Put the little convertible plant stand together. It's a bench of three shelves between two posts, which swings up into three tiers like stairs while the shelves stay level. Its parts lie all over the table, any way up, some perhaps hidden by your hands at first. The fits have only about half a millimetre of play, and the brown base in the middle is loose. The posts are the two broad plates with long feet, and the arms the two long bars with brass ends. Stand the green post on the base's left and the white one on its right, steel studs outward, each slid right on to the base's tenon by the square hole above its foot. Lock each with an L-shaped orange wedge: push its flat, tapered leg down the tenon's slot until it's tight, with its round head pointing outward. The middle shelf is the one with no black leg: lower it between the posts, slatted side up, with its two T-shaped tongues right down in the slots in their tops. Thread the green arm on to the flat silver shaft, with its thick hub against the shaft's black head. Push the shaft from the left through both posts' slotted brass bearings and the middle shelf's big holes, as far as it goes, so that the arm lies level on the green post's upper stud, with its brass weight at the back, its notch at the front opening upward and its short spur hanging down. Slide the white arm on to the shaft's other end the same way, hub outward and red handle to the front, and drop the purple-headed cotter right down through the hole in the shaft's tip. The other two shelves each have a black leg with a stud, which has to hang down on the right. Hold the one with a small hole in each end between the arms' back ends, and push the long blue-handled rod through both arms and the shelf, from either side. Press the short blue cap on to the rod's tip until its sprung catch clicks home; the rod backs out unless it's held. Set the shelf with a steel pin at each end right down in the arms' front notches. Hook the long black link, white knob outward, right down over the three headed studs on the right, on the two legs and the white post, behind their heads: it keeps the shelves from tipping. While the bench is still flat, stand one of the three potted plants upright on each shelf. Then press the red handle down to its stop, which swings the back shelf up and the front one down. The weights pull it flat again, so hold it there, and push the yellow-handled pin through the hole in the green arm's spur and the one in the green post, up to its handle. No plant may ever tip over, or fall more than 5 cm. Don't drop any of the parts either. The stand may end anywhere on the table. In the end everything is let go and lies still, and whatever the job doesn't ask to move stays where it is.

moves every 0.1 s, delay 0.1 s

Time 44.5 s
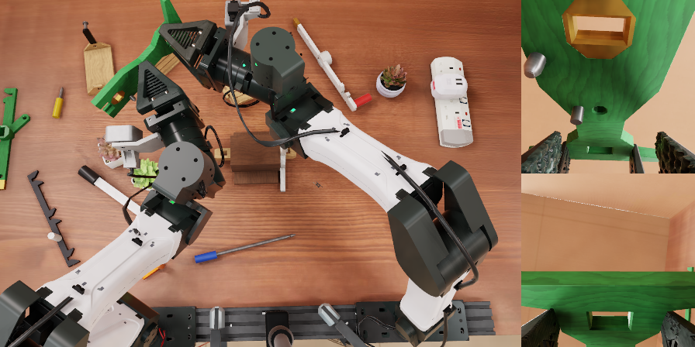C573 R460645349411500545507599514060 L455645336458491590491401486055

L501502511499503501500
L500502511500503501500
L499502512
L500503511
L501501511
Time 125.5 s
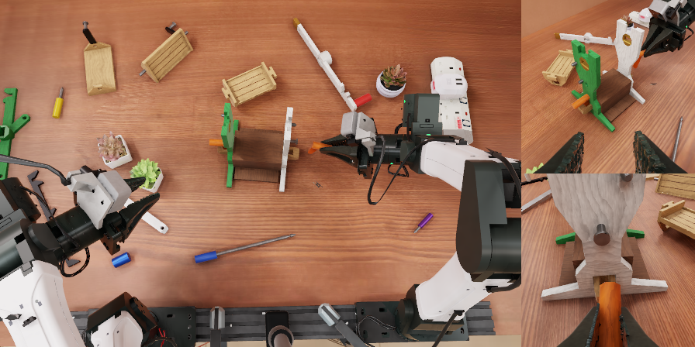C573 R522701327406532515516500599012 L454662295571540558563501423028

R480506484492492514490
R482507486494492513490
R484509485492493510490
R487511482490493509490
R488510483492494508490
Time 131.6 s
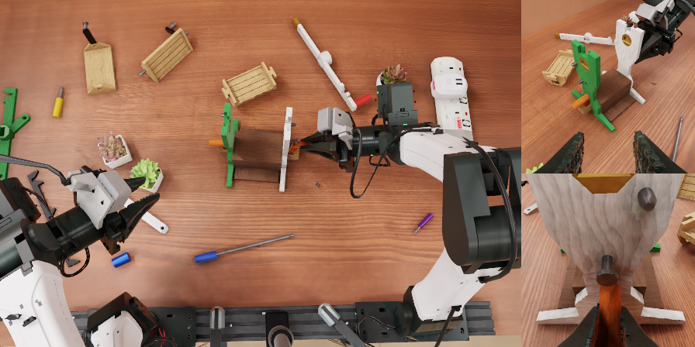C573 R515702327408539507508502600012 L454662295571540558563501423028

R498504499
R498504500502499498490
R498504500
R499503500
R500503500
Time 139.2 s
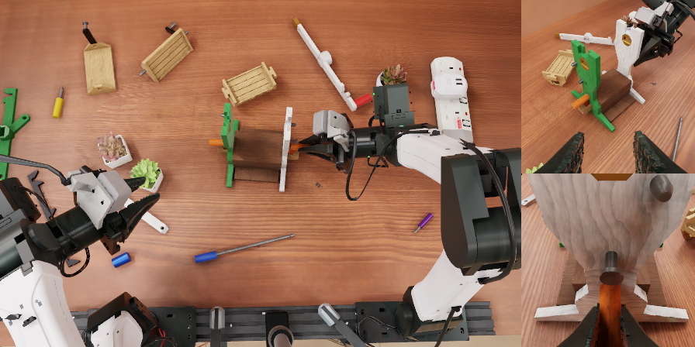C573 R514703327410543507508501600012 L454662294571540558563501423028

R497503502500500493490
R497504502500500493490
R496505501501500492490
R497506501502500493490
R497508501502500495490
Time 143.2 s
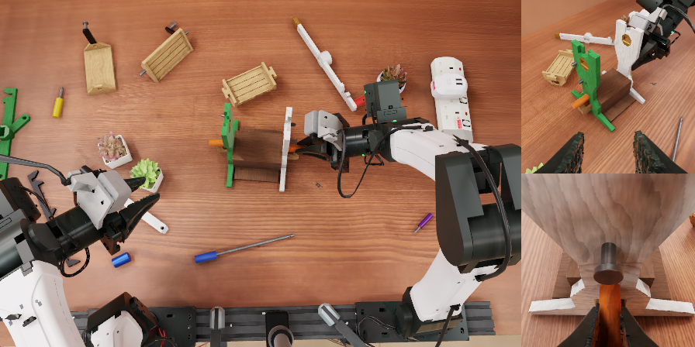C573 R513707327414550505507502600012 L454662294571540558563501423028

R521566473485505475490
R521566474485505475490
R521565474486505475490
R521565474486505475490
R521565474486506475490
R521565474486506475490
R521565474486506475490
R521566473485506475490
R521566473485506475490
R521566473485506475490
R521566473485506475490
R500500500500500500490
hold
R501502499
R501503499
R501503499
R501501500500500500490
R500500500
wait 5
R500500500500500500518 L500500500500500500540
R500500500500500500518 L500500500500500500540
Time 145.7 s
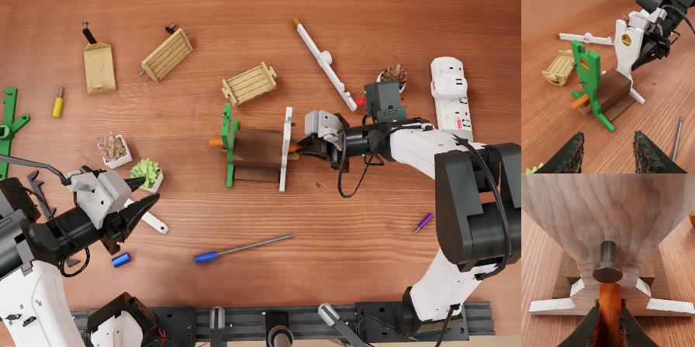C573 R513707328413550505507502600016 L454662294571540558563501423050

R500500500500500500513 L500500500500500500538
R501503497 L501500500500500500520
R501503496 L500500500500500500509
R501503497
R501503497
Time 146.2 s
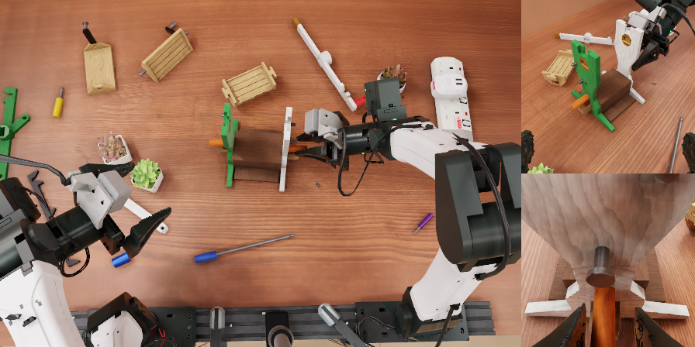C573 R513706328413549506507500600029 L454662294571541558563501422087

R501503497
R502502498 L500498501501501501500
R503501498499501501500 L500496501501501503500
R510497498 L502490505501502504500
R516493496 L503484510500503504500
R524484491499502501500 L506483521497503505500
R528473490502503502500 L507486529494503506500
R526466490505503503500 L507492529491501505500
R522461487506504504500 L507495533489500505500
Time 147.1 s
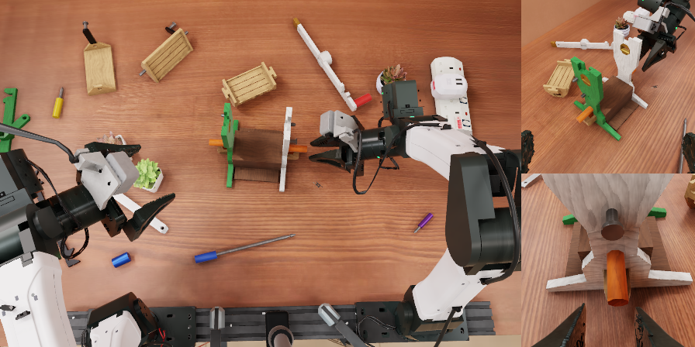C573 R523702325414550508512506599029 L458657303573546551556503417087

R519462481505506504500 L508496538489500506500
R518461478504508504500 L510495543489500507500
R511471484503506504500 L505496530492498506500
R509473483501506504500 L504500531494498507500
R510473478498508504500 L506503536495500509500
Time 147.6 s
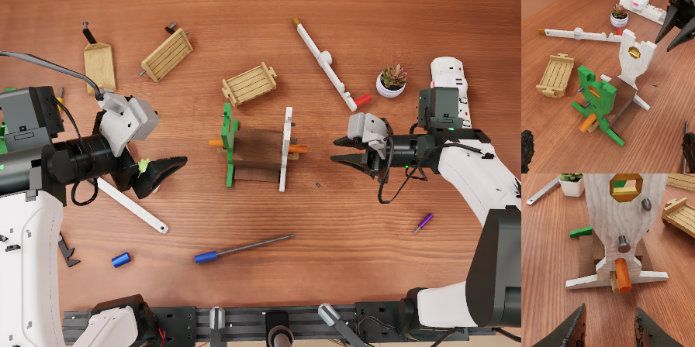C573 R529691320414548517520501598029 L461657314572555542553496415087

R513466474499511504500 L509506544494501510500
R514462475500512505500 L507514544494501511500
R514465474499512505500 L505519541496501511500
R513468474498512506500 L504523540497501512500
R508478481499508505500 L502515529499500509500
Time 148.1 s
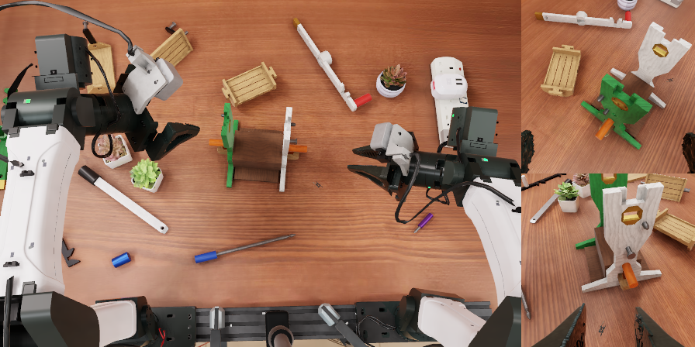C573 R536677310417545532536500593029 L465665331567567532549492413087

R508475482500508504500 L502516529500500509500
R509472479499509504500 L503517532500501510500
R512463478502511504500 L505523538499502511500
R508468486504508503500 L503520529499501509500
R506473491505506503500 L502520529500502509500
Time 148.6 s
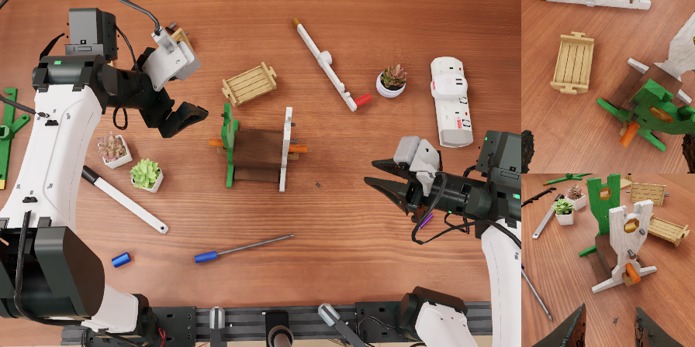C573 R541668303420543542547502588029 L467674341561575527548492413087

R504477490503505503500 L503520533500502510500
R504477488503505503500 L506525538499503511500
R502479492504503502500 L504522526499503509500
R500484496504501501500 L505523525499503509500
R498489498503500500500 L507522528500503510500
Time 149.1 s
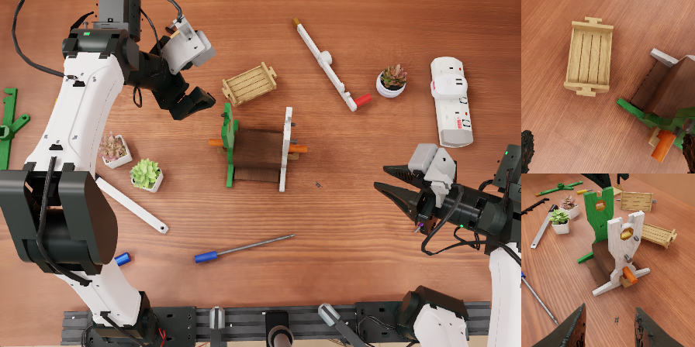C573 R542665300421542546551503586029 L469682352555581522546493412087

R498490498 L511528534500504511500
R498491498 L508524523499503509500
R499491499 L513525518500502508500
R499491499 L520523516501501508500
R499491499 L528527519502501508500
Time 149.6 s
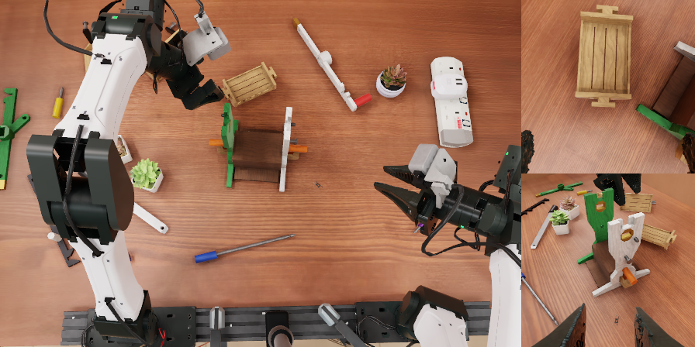C573 R542664300421542546551503586029 L473691358549585518543494410087

R499491499 L528535514500500507500
R499492499 L523540510499499506500
R499495500 L518540507498498505500
R500498500 L514536502497498504500
L512537500496498504500
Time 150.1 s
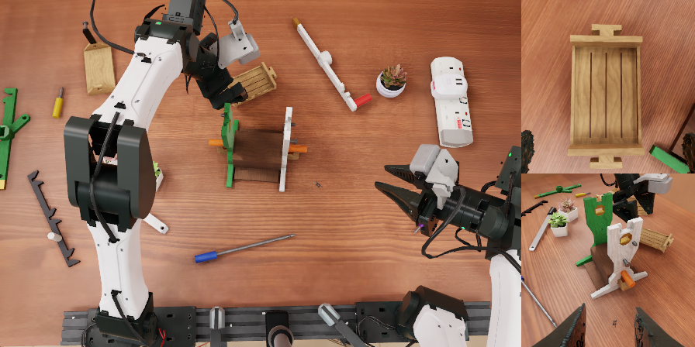C573 R542662300422541547552501585029 L484703363546587519541497409087

L510536499496498504500
L507532499496498503500
L503519498498498503500
L500508499499498502500
L500502501500498502500
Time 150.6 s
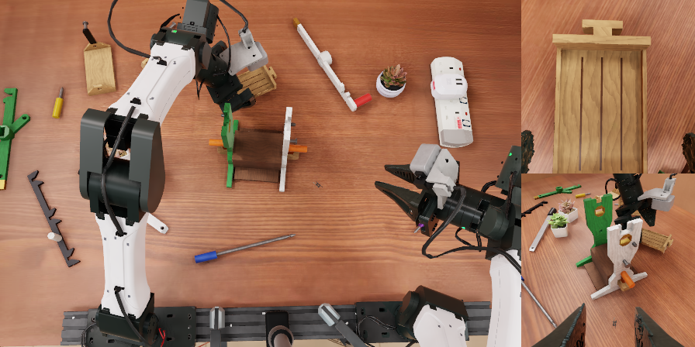C573 R542662300422541547552501585029 L486709363546587518542496409087

L500498501501498501500
L499495502
L499493502502498501500
L498490503503498501500
L498489503503498500500
L499489503503498500500
L500489502503498500500
L501489502503499501500
L500489502503499501500
L500489502503499501500
L499490502503499501500
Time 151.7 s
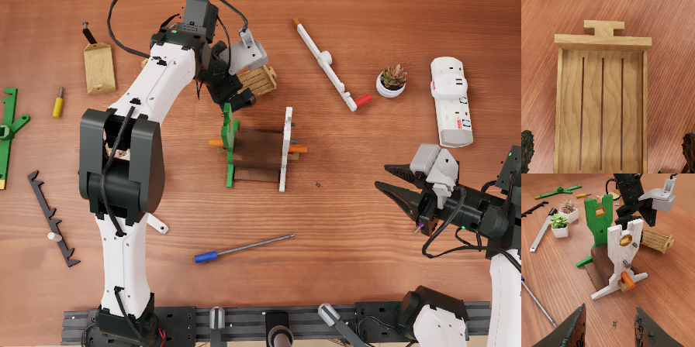C573 R542662300422541547552501586029 L486707363546587519543497410087

L499494502
hold
L499503500
L499503500
L500503499
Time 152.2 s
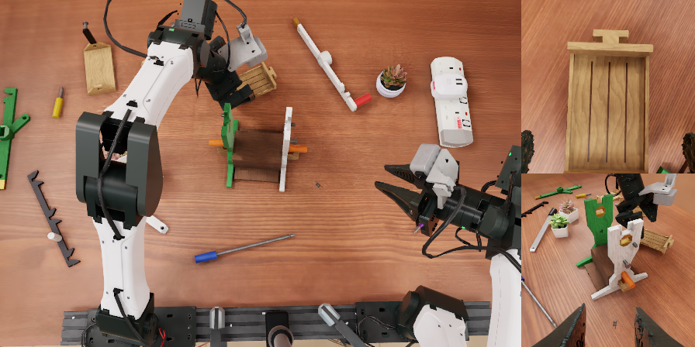C573 R542662300422541547552501586029 L486705364545587521544499410087

L500502499
L500502499
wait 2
L502503501
L504505502
L506507503
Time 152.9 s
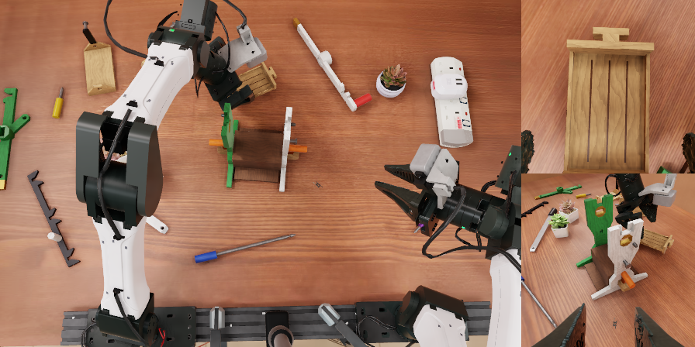C573 R542662300422541547552501586029 L486706364545587521544500410087

L507510503500500499500
L508512503
L508515501
L507519499497500500500
L507521499496500500500
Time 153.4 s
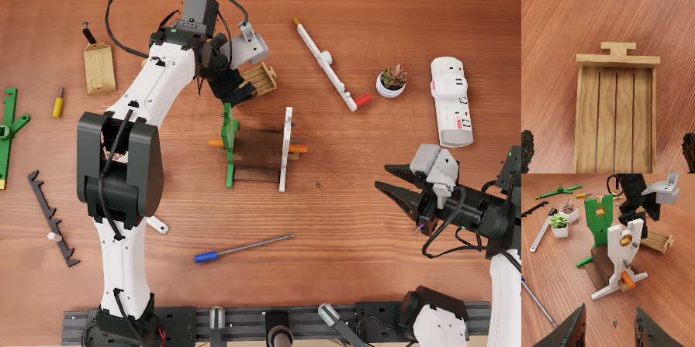C573 R542662300422541547552501586029 L487705366546585525544503410087

L507525498496500501500
L506526497495501501500
L507526497495501501500
L506526498496501501500
L507525499496500501500
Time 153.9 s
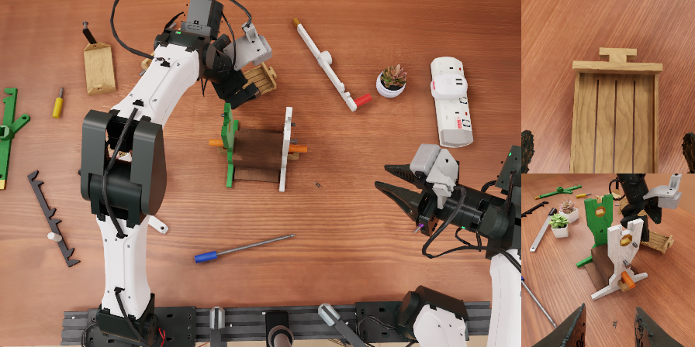C573 R542662300422541547552501586029 L489707367546585524544502410087

L506523499496500501500
L506524498496500501500
L506524500497500501500
L505522499496500501500
L504522497496501501500
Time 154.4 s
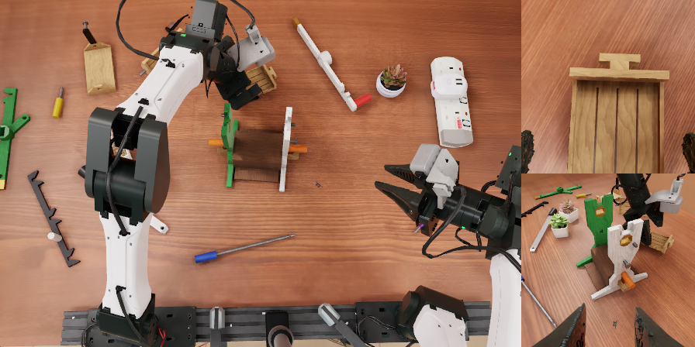C573 R542662300422541547552501586029 L490710367546585525544502410087

L503520497496501501500
L503517497496501501500
L503517498496501501500
L503517498497501501500
L503513499
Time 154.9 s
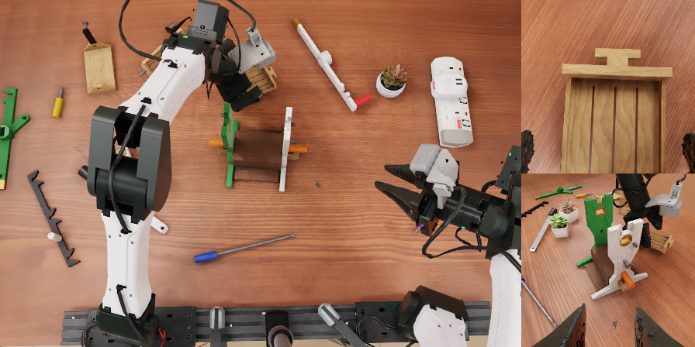C573 R542662300422541547552501586029 L490714366545586522544499410087

L503503501
L502498502
L501497503
L500497503
L500497503
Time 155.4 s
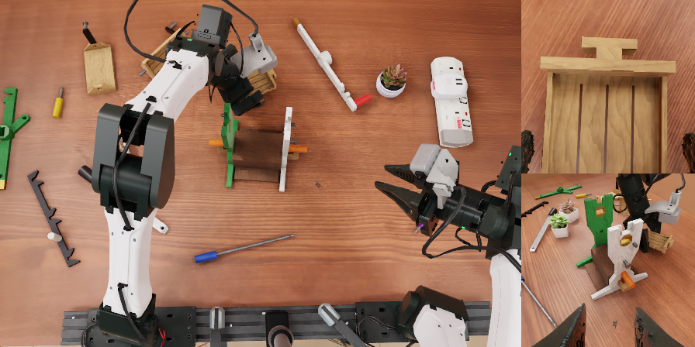C573 R542662300422541547552501586029 L491715366545587521544499410087

hold
hold
hold
hold
L500500500500500500460
L500500500500500500460
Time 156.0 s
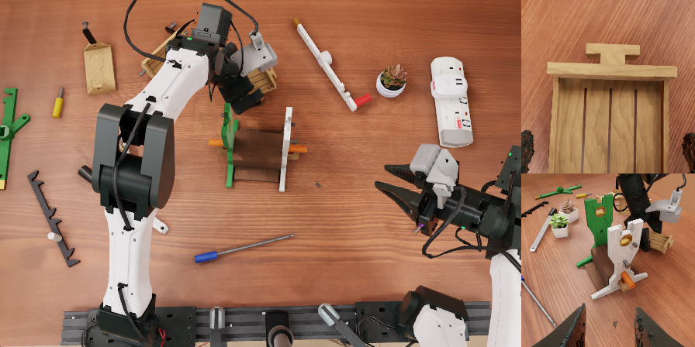C573 R542662300422541547552501586029 L491714367545586522544500410066

L500501500500500500460
L500500500500500500460
L500501500500500500460
L500501500500500500460
hold
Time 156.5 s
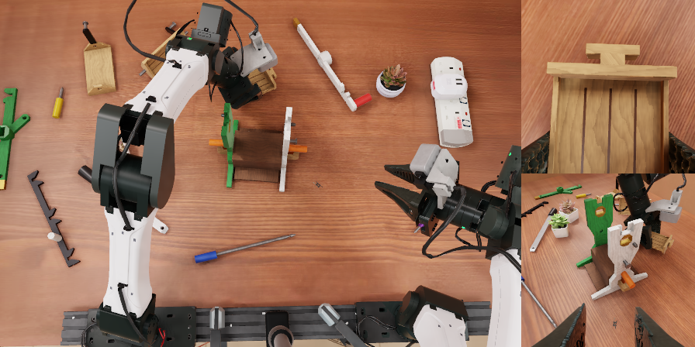C573 R542662300422541547552501586029 L491714367545586522544500410061

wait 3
L500500500
hold
L500490500
L500480500
L500470501
L501464503
L501469503
L501476503503500499490
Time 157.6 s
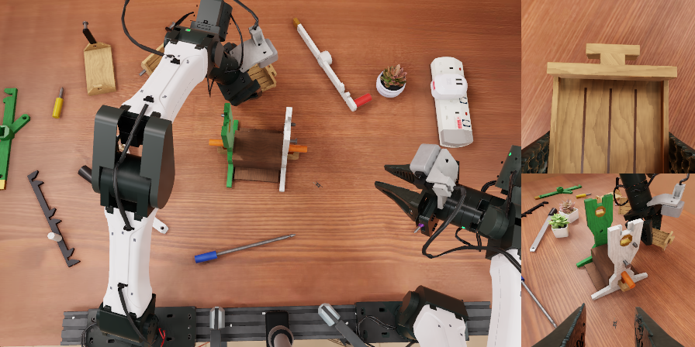C573 R542662300422541547552501586029 L491709366545587519544497410061

L500480501503500499490
L501481502503500499490
L501482502503500499490
L500482502503500499490
L500483501503500499490
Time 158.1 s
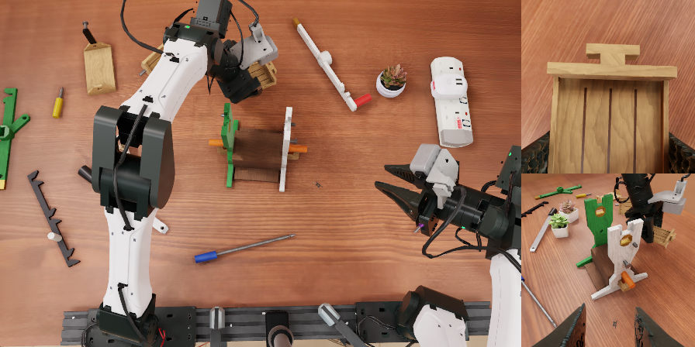C573 R542662300422541547552501586029 L491709366545587519544497410061

L500484501503500499490
L500486501503500499490
L500492501
hold
L500503499
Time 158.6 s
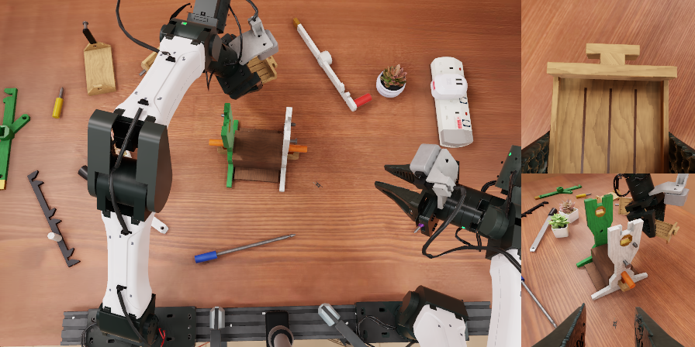C573 R542662300422541547552501586029 L491704367546586522544500410061

L500503499
L500503499
L500503499
L500503499
L500503499
L500503499
L500503499
L500503499
L500503499
L500503499
L500503499
L500503499
L500503499
L500492498
L501480498500502500490
L504459491501506499490
L508437489504509498490
L512425481506514497490
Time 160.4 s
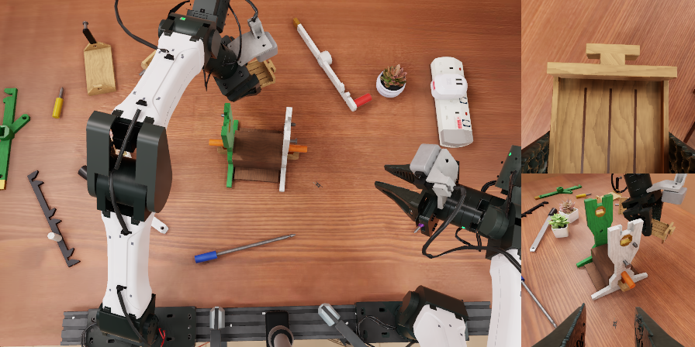C573 R542662300422541547552501586029 L490700362544589513541493409061

L515418477508517496490
L517419472509519495490
L516425468509520495490
L513444464507520496490
L510458463506520496490
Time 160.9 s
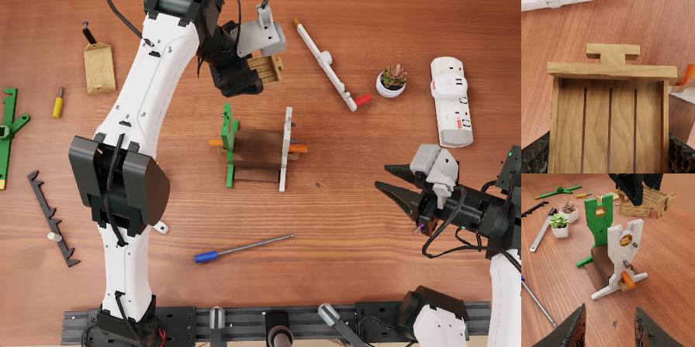C573 R542662300422541547552501586029 L494674348547588505522494402061

L508468461504519496490
L506479473503514497490
L506487472502513497490
L505494470500513497490
L504495468499512497490
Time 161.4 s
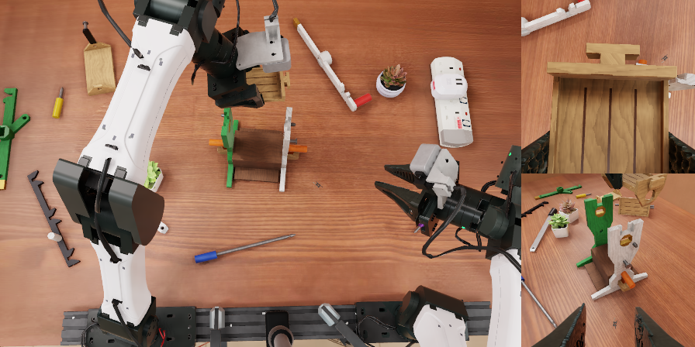C573 R542662300422541547552501586029 L495667337549587499504497400061

L504493471500511497490
L504492475501510497490
L504494482500507497490
L504499487500505498490
L503503489499504498490
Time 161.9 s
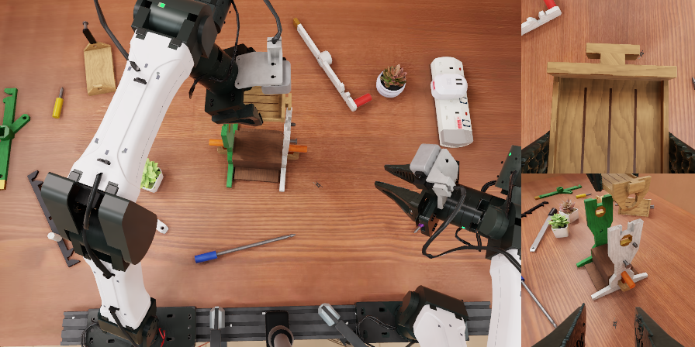C573 R542662300422541547552501586029 L495666330550587495494498400061

L503505490499504498490
L503504491500503498490
L504501492501503497490
L503496495502502498490
L503491497502501498490
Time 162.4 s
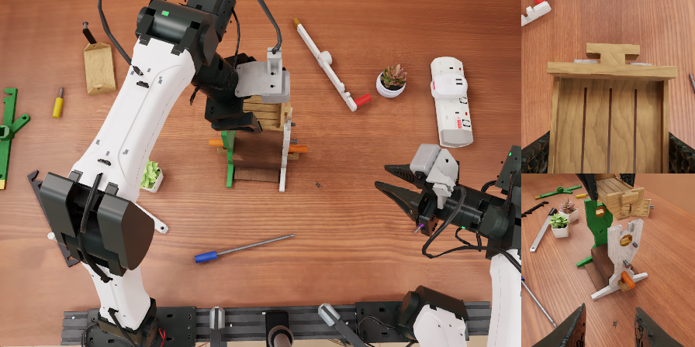C573 R542662300422541547552501586029 L495669329549587494492497400061

L503491498
L503492498
L503492498
L503492498
L503492498
L503492498
L503492498
L503493498
L502495499
L501497500
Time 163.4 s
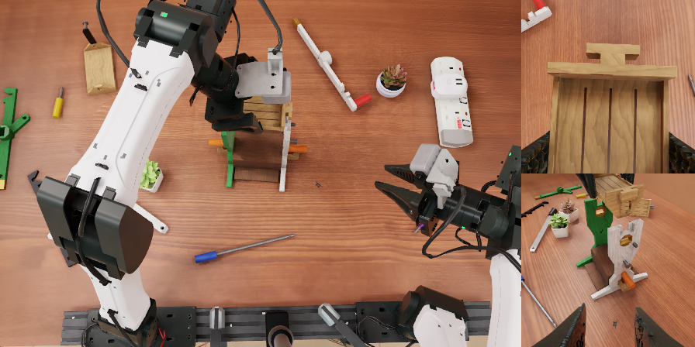C573 R542662300422541547552501586029 L496667328550586495491499400061

hold
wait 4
L500503500
L500507500500501501490
L500509500
L499509500
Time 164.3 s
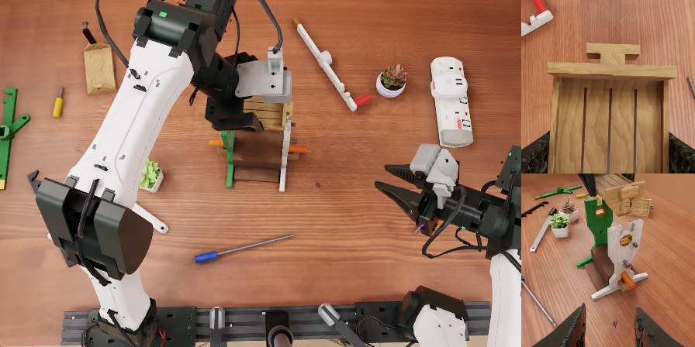C573 R542662300422541547552501586029 L496666328551586495491500400061

L499509499
L499509498
L499509498
L499509498
L499509498
L498508498
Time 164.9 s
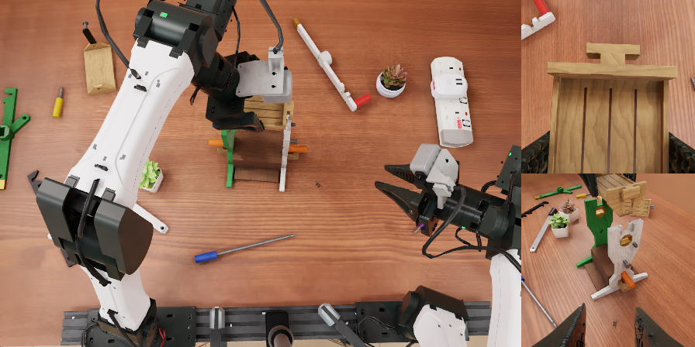C573 R542662300422541547552501586029 L496667328551586495491500400061

L498506499
L499504500
L499502500
L499502500
hold
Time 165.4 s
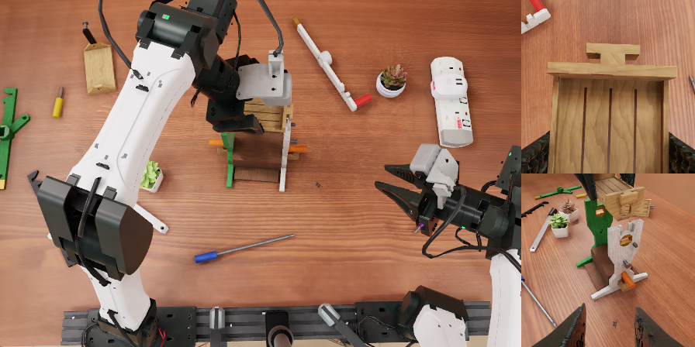C573 R542662300422541547552501586029 L496668328551586494490499400061

hold
hold
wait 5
L500501500
L500503500
L499504500
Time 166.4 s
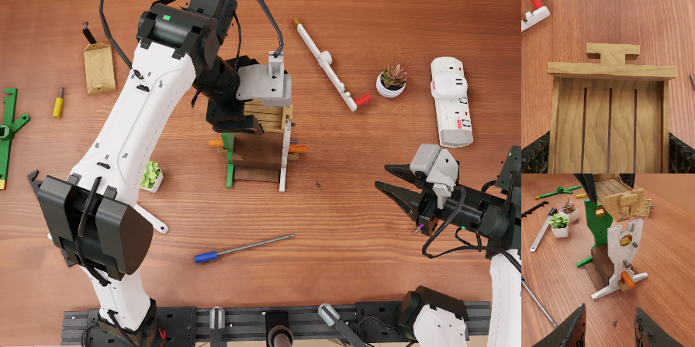C573 R542662300422541547552501586029 L496669328550586494490499400061

L499504500
hold
hold
hold
L499498501
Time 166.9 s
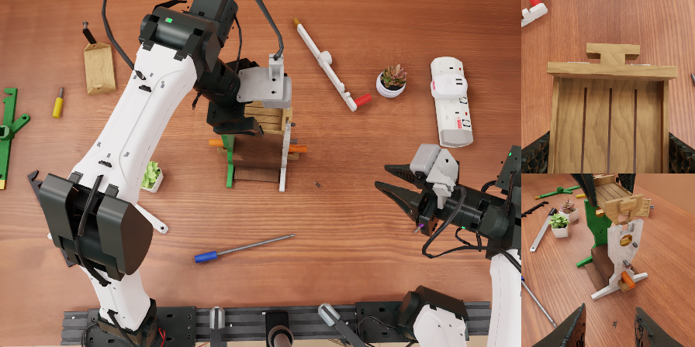C573 R542662300422541547552501586029 L496671328550586494490498400061

hold
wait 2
L500502501
L500505500
L500506500
L499508499
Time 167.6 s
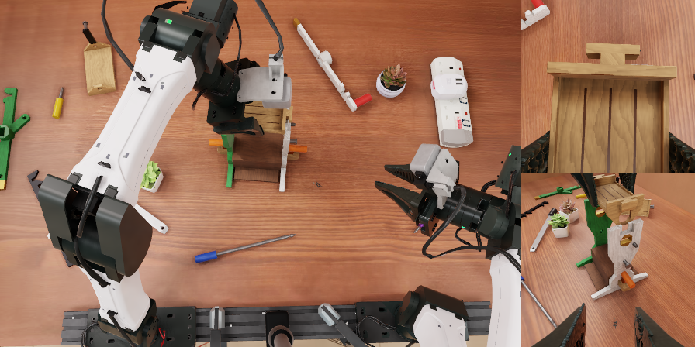C573 R542662300422541547552501586029 L496671328550586495490500400061

L499509499
L498512500
L497512501499499500490
L498509501
L499508499
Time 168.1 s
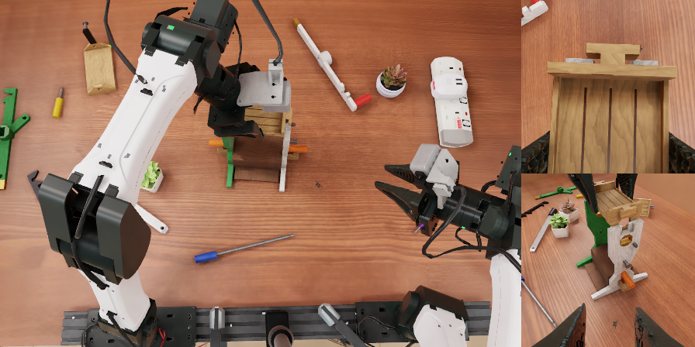C573 R542662300422541547552501586029 L496675328550586495490500400061

L499507500
L499506499
L499503499
hold
hold
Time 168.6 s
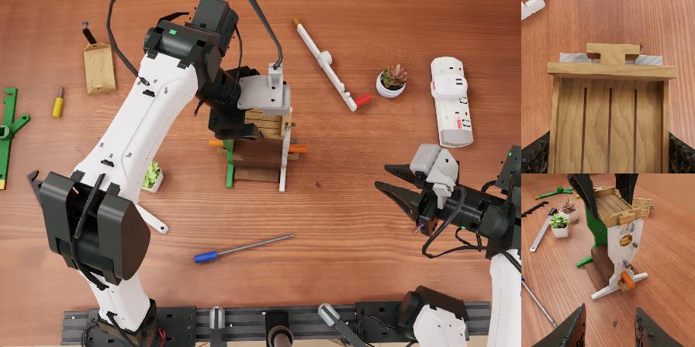C573 R542662300422541547552501586029 L496676328550586495490500400061

hold
L499502500
L499503500500500500490
L499505500
L499506500
L499507500
L499506500
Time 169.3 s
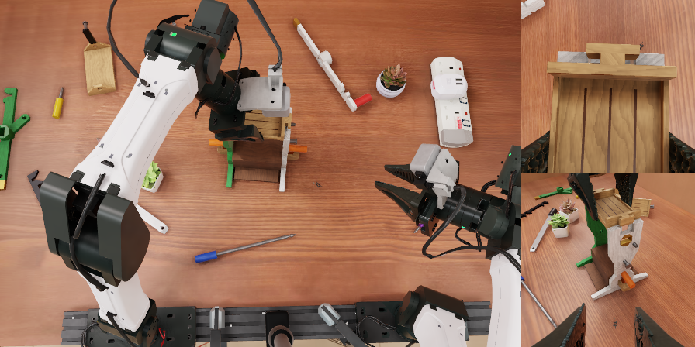C573 R542662300422541547552501586029 L496678328550586495490500401061

L499504500
L499504500
L499504500
L499504500
L499504500
L499504500
L499504500
L499504500
L499504500
L499504500
L499503500
L499502500
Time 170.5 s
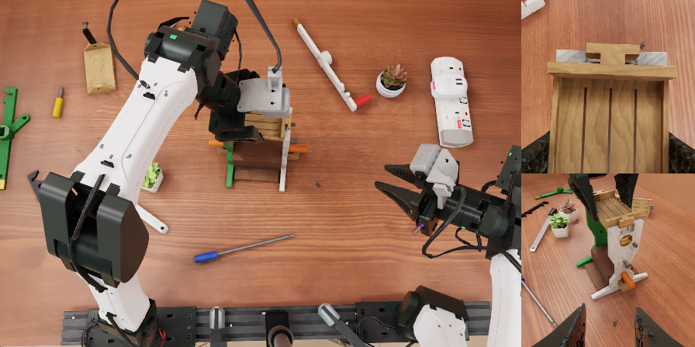C573 R542662300422541547552501586029 L496678328551586496490501401061

L499502500
L499502500
L499502500
L499502501
L499502501
L499502501
L500502501
L499502501
L499502501
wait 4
L497509500498500503490
L494518499496499505490
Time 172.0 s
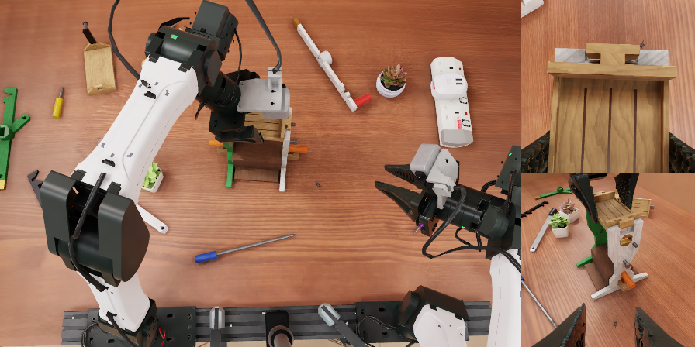C573 R542662300422541547552501586029 L496679328550586495490500401061

L491526498494499508490
L489530497493499510490
L489528497494499509490
L489530497495499509490
L489532497495499509490
L489534496494499509490
L489534495494499509490
